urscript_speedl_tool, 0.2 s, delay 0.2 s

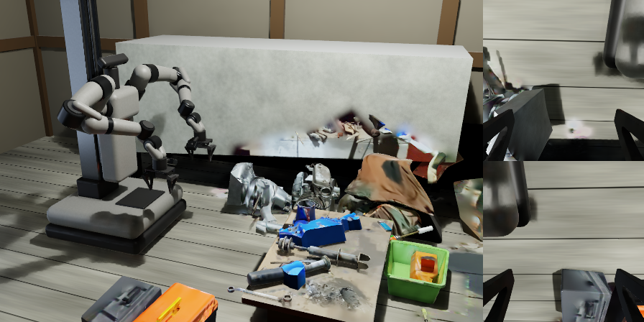R -326 743 1708, -3 100 0, 93 2 -36, 89. L -192 735 2057, 2 100 0, -95 2 32, 89. Base. Camera 882, 0 34 94, 100 0 0

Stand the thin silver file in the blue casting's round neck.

speedl(in_tool([0.000, 0.000, 0.000, 0.00, 0.00, 0.00]), a=5) # right
rq_move(2) # right
speedl(in_tool([0.000, 0.000, 0.000, 0.00, 0.00, 0.00]), a=5) # left
rq_move(2) # left
set_base([0.044, -0.007, 0.00])
